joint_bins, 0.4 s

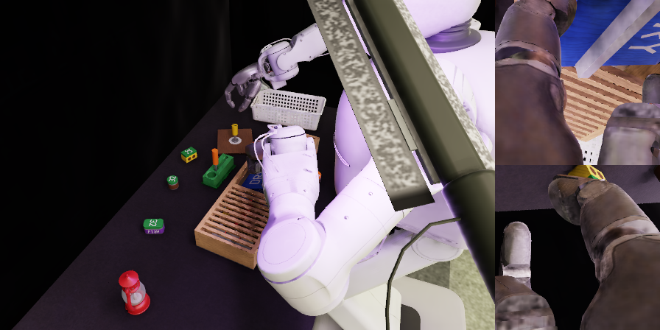R joints 102 -50 -29 92 -65 -7 -27, 540 -197 139, 12 32 -94, -94 35 0, 23, tips -46 -79 198, -44 -108 197, -26 -77 96, -5 -81 91, 14 -87 80. L joints 55 -54 12 127 -112 25 -32, 325 45 120, 0 -14 -99, 94 -33 5, 59, tips -49 61 200, -48 130 199, -22 72 103, -2 75 100, 16 82 88. Camera 82 756 804, 30 -69 -66, -91 -40 1

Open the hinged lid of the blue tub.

128 128 128 128 128 128 128 69 128 128 128 128 128 128 128 128 128 128 128 128 128 128 128 133 124 96 134 62 104 136 167 128 128 128 128 128 128 128 128 128 128 128 128 128 128 128
